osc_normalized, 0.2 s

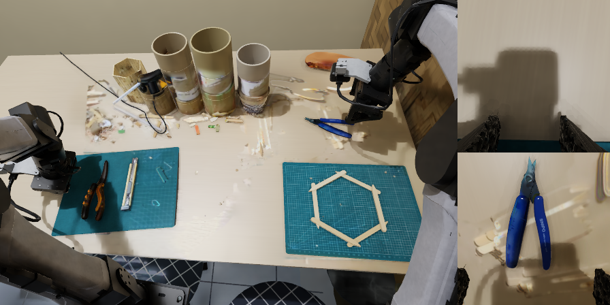R 478 -203 90, 6 25 -97, 98 -20 0, 89. L 223 513 14, -9 45 -89, 98 20 0, 45. Camera 44 2 572, 49 14 -86, 15 -99 -8

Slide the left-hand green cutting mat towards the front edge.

[0.000, 0.000, 0.000, 0.000, 0.000, 0.000, -0.92, -0.011, 0.035, 0.086, -0.009, -0.004, 0.007, 0.05]
